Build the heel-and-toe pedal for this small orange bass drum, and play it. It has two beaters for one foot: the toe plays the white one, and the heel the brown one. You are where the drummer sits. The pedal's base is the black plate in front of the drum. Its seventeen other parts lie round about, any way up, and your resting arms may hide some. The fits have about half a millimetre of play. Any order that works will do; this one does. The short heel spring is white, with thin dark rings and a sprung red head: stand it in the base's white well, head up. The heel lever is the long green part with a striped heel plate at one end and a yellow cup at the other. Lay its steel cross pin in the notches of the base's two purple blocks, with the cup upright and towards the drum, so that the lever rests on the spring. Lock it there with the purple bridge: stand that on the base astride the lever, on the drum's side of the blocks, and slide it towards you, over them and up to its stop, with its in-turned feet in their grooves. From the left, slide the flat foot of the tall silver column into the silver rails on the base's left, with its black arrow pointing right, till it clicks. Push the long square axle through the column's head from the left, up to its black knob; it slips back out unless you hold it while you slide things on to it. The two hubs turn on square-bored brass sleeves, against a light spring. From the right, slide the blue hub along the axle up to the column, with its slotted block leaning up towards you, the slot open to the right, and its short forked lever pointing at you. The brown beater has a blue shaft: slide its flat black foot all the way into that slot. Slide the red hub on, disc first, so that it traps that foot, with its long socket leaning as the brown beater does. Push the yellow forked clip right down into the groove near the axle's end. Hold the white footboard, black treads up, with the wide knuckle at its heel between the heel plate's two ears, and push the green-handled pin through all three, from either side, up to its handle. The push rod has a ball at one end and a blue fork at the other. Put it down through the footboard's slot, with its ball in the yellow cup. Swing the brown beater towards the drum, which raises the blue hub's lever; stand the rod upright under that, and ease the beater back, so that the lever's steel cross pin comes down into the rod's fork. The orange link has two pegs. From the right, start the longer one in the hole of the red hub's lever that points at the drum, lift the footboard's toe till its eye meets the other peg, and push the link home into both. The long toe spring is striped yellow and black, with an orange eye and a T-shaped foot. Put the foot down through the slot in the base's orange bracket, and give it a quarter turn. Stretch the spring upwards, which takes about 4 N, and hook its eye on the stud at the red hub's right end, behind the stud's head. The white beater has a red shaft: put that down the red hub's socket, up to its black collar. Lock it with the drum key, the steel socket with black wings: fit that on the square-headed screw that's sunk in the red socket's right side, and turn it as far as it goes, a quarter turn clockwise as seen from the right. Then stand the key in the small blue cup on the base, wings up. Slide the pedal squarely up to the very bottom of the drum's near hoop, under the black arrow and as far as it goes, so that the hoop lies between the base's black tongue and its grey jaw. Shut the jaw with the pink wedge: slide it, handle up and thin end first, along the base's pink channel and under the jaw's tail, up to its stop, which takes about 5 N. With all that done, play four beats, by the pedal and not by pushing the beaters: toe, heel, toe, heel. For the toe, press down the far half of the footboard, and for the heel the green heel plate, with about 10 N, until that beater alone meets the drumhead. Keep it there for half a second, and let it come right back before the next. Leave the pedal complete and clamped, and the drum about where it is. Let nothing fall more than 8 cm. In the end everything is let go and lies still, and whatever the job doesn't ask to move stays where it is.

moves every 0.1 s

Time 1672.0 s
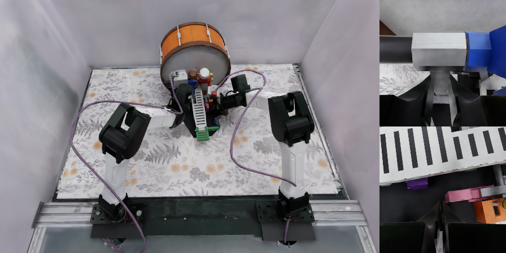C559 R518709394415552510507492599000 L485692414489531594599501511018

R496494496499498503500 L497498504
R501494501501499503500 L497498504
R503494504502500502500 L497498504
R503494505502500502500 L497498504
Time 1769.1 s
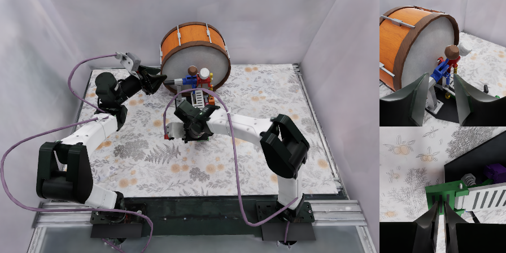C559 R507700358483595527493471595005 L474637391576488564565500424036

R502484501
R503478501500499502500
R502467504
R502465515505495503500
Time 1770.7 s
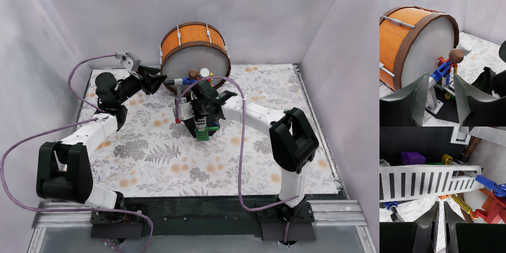C559 R509689388467580550471441575005 L474637391576488564565500424036

R493504524504495503500
R493500523504496504500
R493497520504497504500
R493497518504497504500
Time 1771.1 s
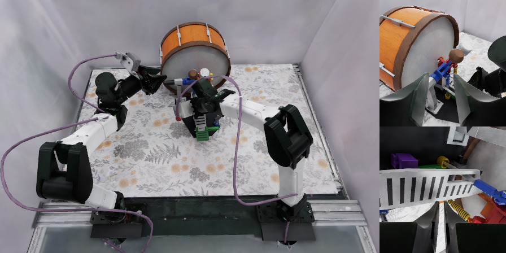C559 R509691393467580550471440575005 L474637391576488564565500424036

R494497514503497503500
R495499514503497503500
R495499515503497503500
R496500515503497503500
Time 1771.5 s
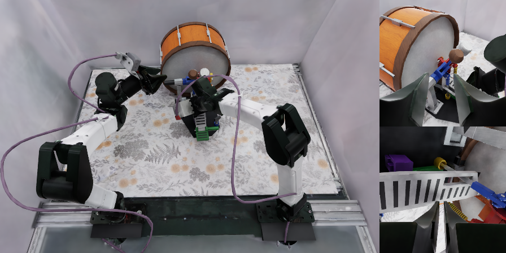C559 R508691395466579551470440574005 L474637391576488564565500424036

R496499513503497503500
R496497511503497503500
R496496509503497504500
R495495509503497504500
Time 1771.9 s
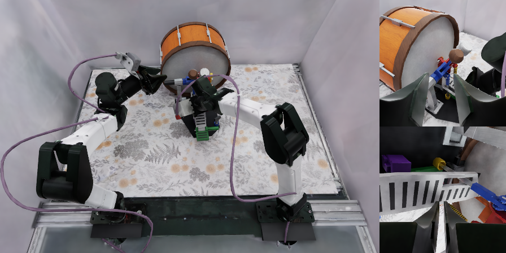C559 R508692396466579551470440574005 L474637391576488564564500424036

R496496509502498504500
R496496508502498503500
R497497507502498503500
R497498505502498502500
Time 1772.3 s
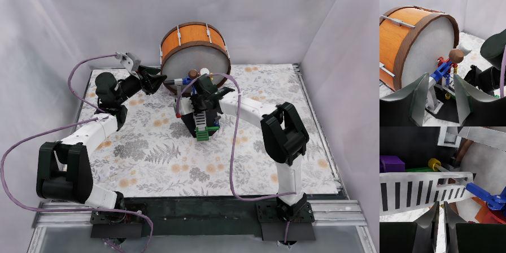C559 R508691398464578552471438573005 L474637391576488564564500424036

R498499502
hold
R501502499
R501503498
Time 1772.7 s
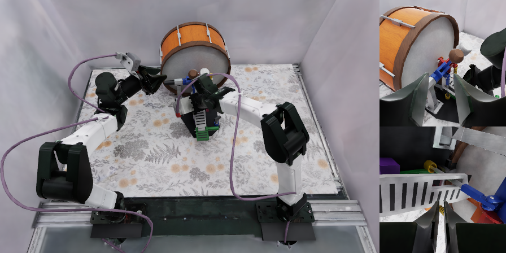C559 R507690398462576552470437571005 L474637391576488564565500424036

R502503498
R502503498
R502503498
R502503498
R502503498
R502503498
R502503498
R502503498
R501502499
hold
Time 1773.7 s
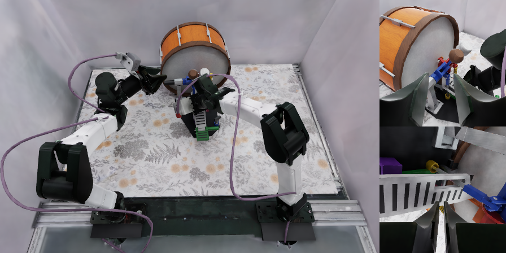C559 R507691398462577552470437572005 L474637391576488564564500424036

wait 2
R500501500
R500503499
R500506499
R499509499
R500512501
R500514502500501499500
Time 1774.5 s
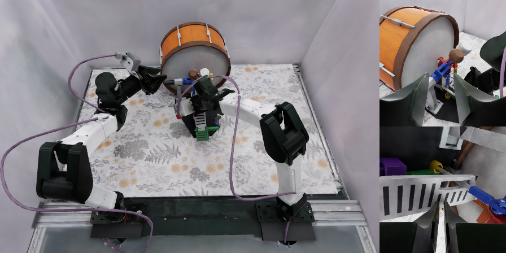C559 R507693398462577551470437572005 L474637391576488564564500424036

R502521503498501499500
R504528501496501498500
R504529500496501497500
R504533497494500497500
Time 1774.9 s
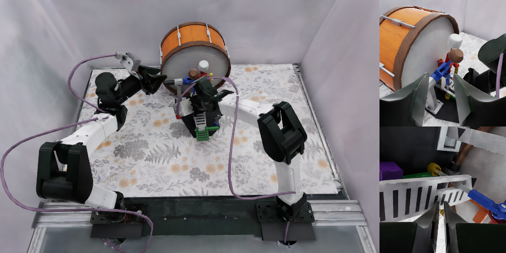C559 R507694399462576553471436571005 L474637391576488564564500424036

R505534495494500496500
R506536494493500496500
R507539492492500495500
R508541491491500495500
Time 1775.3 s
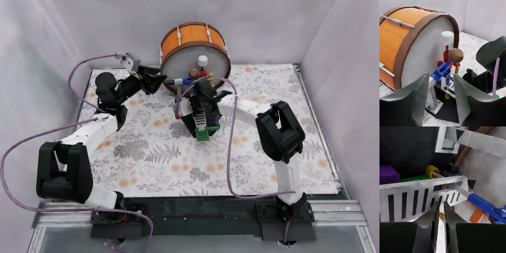C559 R506695400462575554471435570005 L474637391576488564564500424036

R509539490491500495500
R510541489490500495500
R510543488489500494500
R511546487489500494500
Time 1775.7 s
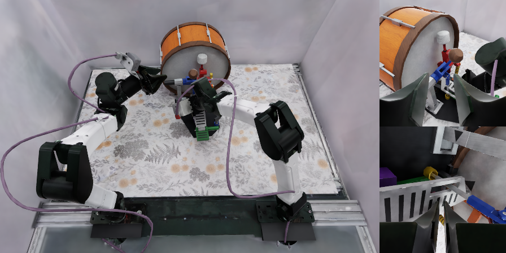C559 R506696401461574555471434569005 L474637391576488564564500424036

R511545486489500494500
R512544485488500494500
R512544484488500493500
R513544484487500493500
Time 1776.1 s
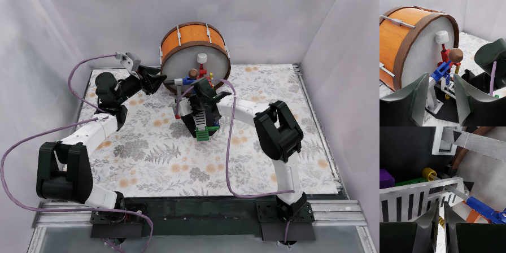C559 R505696402461573555471433569005 L474637391576488564564500424036

R513544483487500493500
R513544483487500493500
R512544483487500493500
R512544483487500493500
R513545483487500493500
R513547483487500493500
R513547483487500493500
R513547483487500493500
R513547482486500493500
R514547482486500493500
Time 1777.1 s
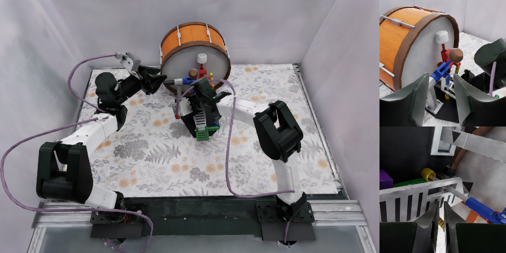C559 R505696402460573556472433568005 L474637391576488564564500424036

R514547482486500493500
R514547482486500493500
R514547482486500493500
R514547481486500493500
R512536482488500493500
R511525482489500494500
R510514482490500495500
R509503482492500496500
R508495482493500496500
R507489483494500497500
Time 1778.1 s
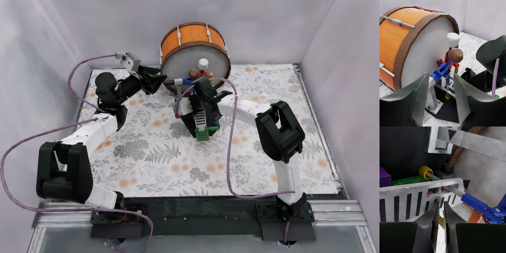C559 R505694402460573556472432568005 L474637391576488564564500424036

R507491484493501496500
R508494485493501496500
R507487479494501497500
R507478473495501498500
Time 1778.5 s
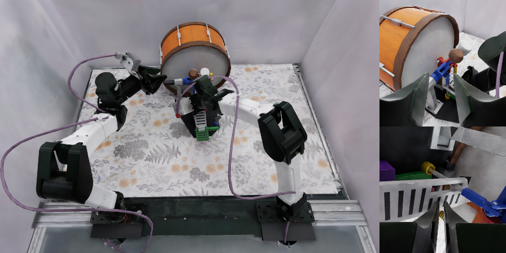C559 R507693400462575554470435570005 L474637391576488564564500424036

R507472462495502498500
R505465454496502500500
R502466462498503501500
R502472461494507501500
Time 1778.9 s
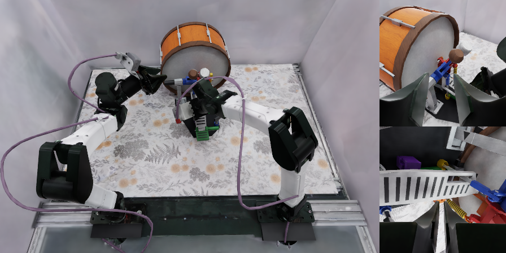C559 R507687388463579550469439573005 L474637391576488564564500424036

R503482459490511500500
R505490466490511499500
R504489461488513498500
R503484459487515499500
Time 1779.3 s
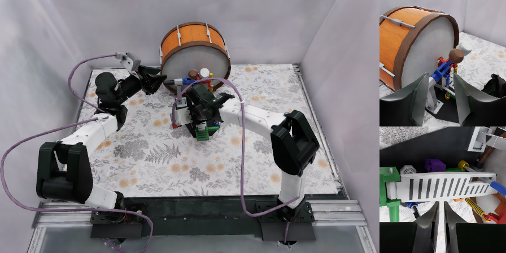C559 R507689378470586542473450582005 L474637391576488564564500424036

R502480467490514500500
R500481463489515500500
R502484459486516500500
R503484466489514500500
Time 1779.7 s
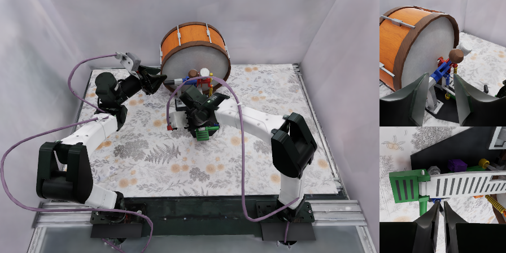C559 R507688369475590535481460590005 L474637391576488564564500424036

R503492468490513500500
R503500471490512499500
R503499477492510499500
R501504483495507500500
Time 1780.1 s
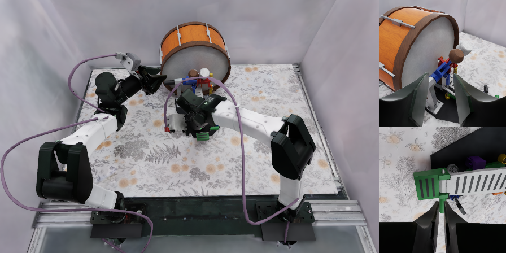C559 R507689361480594528490469595005 L474637391576488564564500424036

R501508489497504500500
R500512492498503500500
R500513494
R497510496
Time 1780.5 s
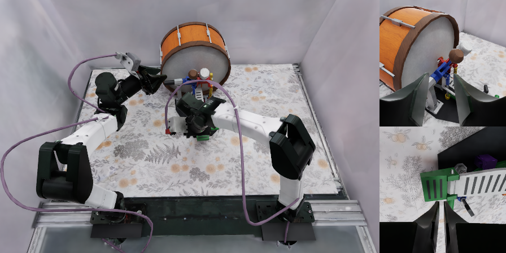C559 R508692359481595527492471595005 L474637391576488564564500424036

R495507497
R496508497
R496509497
R497511497
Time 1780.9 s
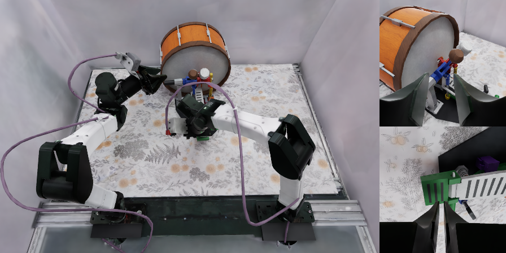C559 R508694359481594527492471595005 L474637391576488564564500424036

R496510497
R496507497
R496504497
R497502497
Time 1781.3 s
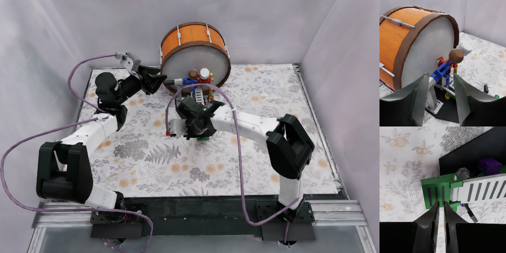C559 R508696359481594527493471595005 L474637391576488564564500424036

R497502496
R498502496
R499502497
hold
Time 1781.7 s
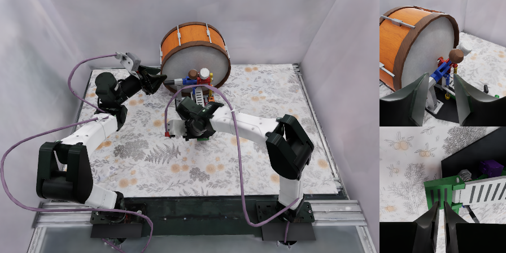C559 R507696358480594527493471595005 L474637391576488564564500424036

hold
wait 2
R500501500
R501503500
R501506500
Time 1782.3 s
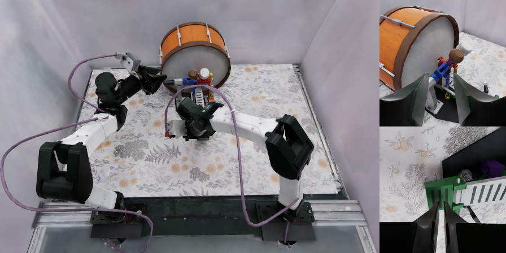C559 R507697358481594527493471596005 L474637391576488564564500424036

R500508501
R499511501
R499513502
R500518501499500500500
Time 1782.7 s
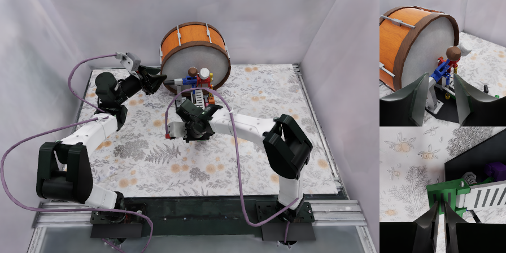C559 R508700358481594527493472596005 L474637391576488564564500424036

R501524500
R501523500499500499500
R501526501
R501526501498500498500
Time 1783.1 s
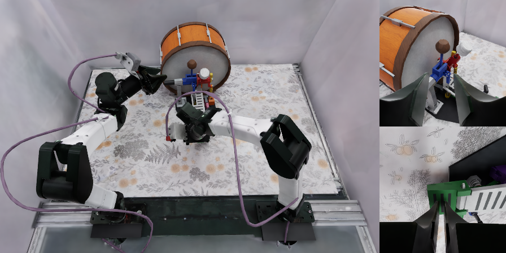C559 R508703357481595526493472596005 L474637391576488564564500424036

R501526501
R501525501
R501523501
R501519502498500499500
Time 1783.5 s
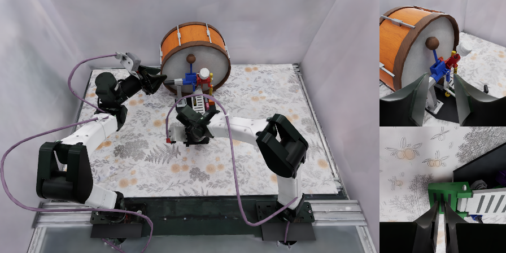C559 R508706357482595526493472596005 L474637391576488564564500424036

R501521501
R501524501
R501527500
R501527500
R501526501
R501526500497500499500
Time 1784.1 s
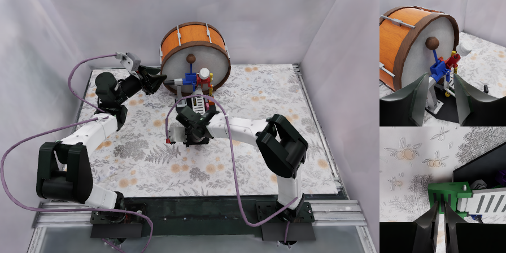C559 R508707357482595527493472596005 L474637391576488564564500424036

R500526499496500499500
R500526499496500499500
R500526499496500499500
R500526500496500499500
R500526499496500499500
R500526499496500499500
R500527499496499499500
R501527500496500499500
R501527500496500499500
R500527499496499499500
R500527499496499499500
R500527499496499499500
R500527499496499499500
R500527499496499499500
R500527499496499499500
R500527499496499499500
R500517500497499500500
R500506502
R499499502498500501500
R499492503
R499486504499500501500
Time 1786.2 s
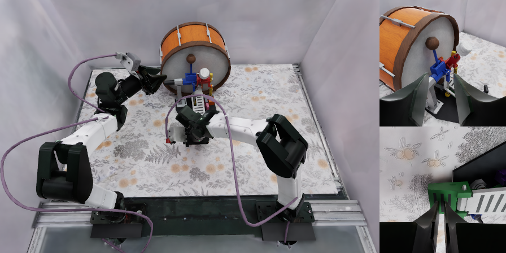C559 R508706357483595527493472596005 L474637391576488564564500424036

R499481504
R499479505500500503500
R499476505501500503500
R499473505501500503500
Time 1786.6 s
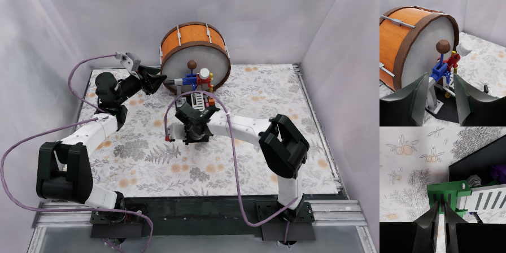C559 R507702357483595527493472596005 L474637391576488564564500424036

R499472505
R499462504
R500453503
R502444502500499503500
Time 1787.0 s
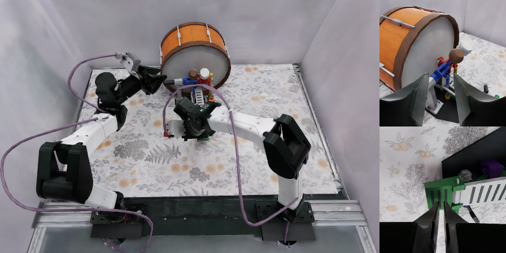C559 R506695358482595527493471596005 L474637391576488564564500424036

R504439502500500504500
R513446502501501509540
R519452503502502514540
R525460505503504520540 L500500500500500500534
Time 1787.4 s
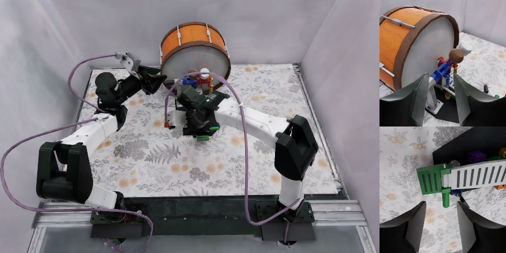C559 R509684360477593528498471596046 L474637391576488564564500424040

R524467508504504524527 L500500500500500500534
R519473512505504528522 L500500500500500500524
R513475514506503530510
R510475516508502531500
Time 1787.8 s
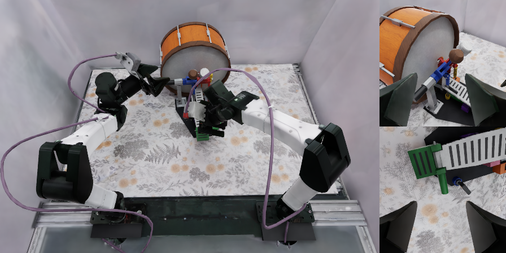C559 R520682361462587531512471595070 L474637391576488564564500424069

R508471516509502532500
R507469517510502533500
R507467517510503534500
R507467517510503534500
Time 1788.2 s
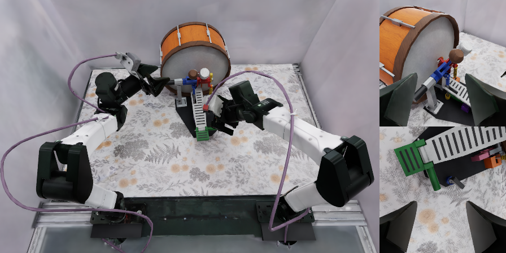C559 R527680365444573538527473592070 L474637391576488564564500424069

R507466517510502533500
R507465516511502533500
R508464516511502532500
R510463515512502532500
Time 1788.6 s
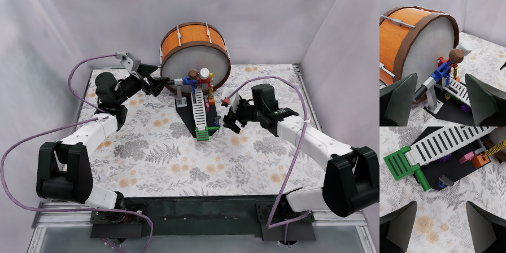C559 R534679369431555546542478588070 L474637391576488564564500424069

R510461515512501532500
R511460515513501532500
R512460514513501531500
R512459512514501530500
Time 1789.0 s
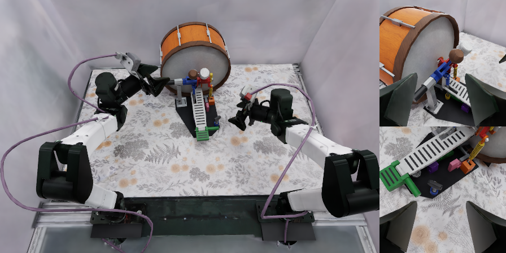C559 R540676373423533555554488583070 L474637391576488564564500424069

R512459511514501528500
R506465508512499520500
R506469508511499518500
R506472507510499516500
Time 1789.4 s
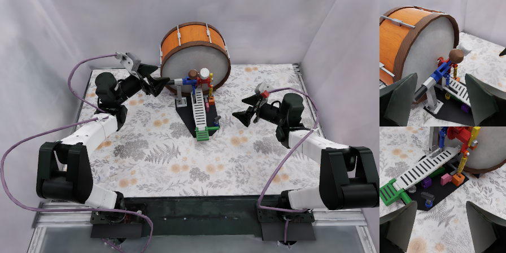C559 R544671376421513559559494580070 L474637391576488564564500424069

R508476505509499514500
R510479505507500513500
R509477504508500511500
R508479503508500510500
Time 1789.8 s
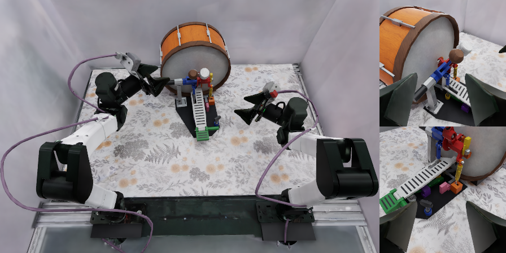C559 R546669377421502561561500579070 L474637391576488564564500424069

R508482502507501509500
R509483502507501509500
R509484502506501508500
R507485502506501506500
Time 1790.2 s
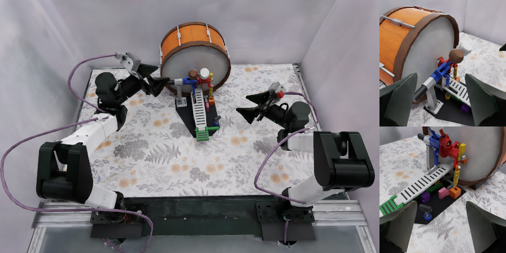C559 R548667378422494562562503579070 L474637391576488564564500424069

R504486501505500503500
R502488500505500501500
R502491500504500500500
R503492500504500500500
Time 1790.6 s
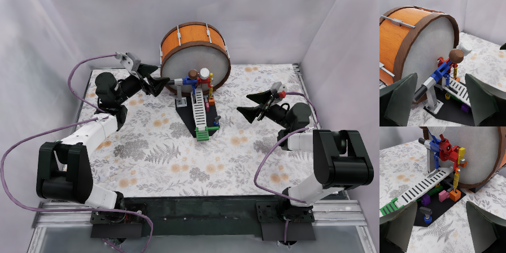C559 R549666378421492561561503579070 L474637391576488564564500424069

R503492501504501500500
R503493500503500500500
R502495501
R501497500
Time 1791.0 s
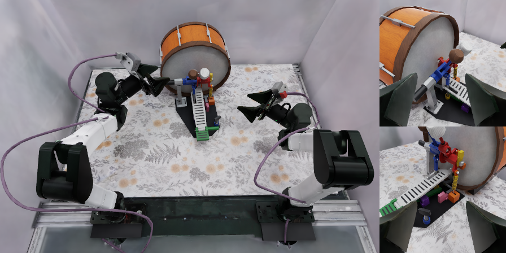C559 R549665378421490561561502579070 L474637391576488564564500424069

R500497500
R500498500
R500498500
R500498501
R500498501
R500498501
R500498501
R500498501
R500498501
R500498501
hold
R500498501
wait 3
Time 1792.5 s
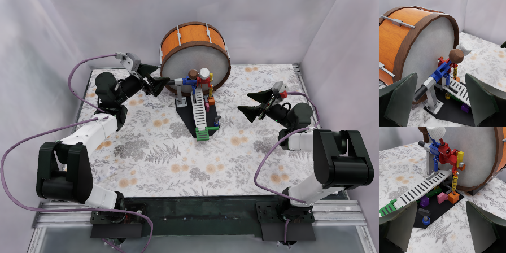C559 R549664378421490561561501579070 L474637391576488564564500424069

hold
hold
hold
hold
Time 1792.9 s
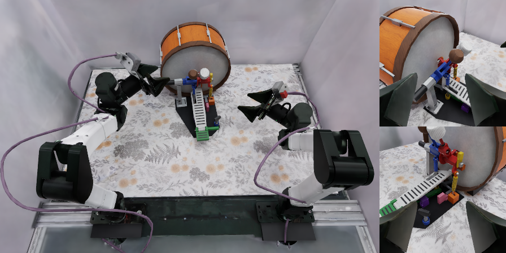C559 R549664378421490561561501579070 L474637391576488564564500424069

hold
hold
hold
hold
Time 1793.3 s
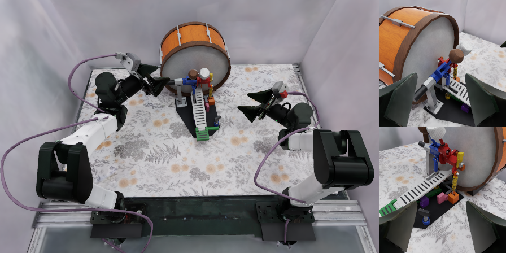C559 R549664378421490561561501579070 L474637391576488564564500424069

hold
hold
hold
hold
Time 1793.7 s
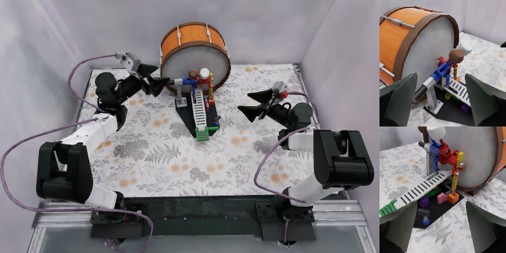C559 R549664378421490561561501579070 L474637391576488564564500424069

done
